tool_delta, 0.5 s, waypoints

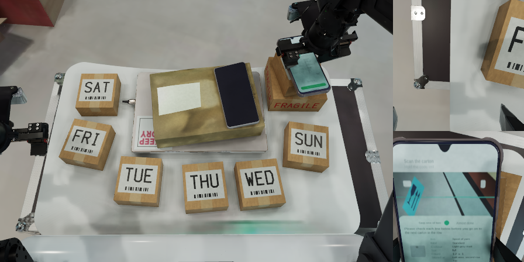R 244 576 440, -4 99 16, 98 0 20, 74. L -356 585 233, -2 98 18, 100 0 9, 88. Camera 704, 0 91 42, 100 0 0

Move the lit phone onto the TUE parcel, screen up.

R431321451498501516486 L500500500
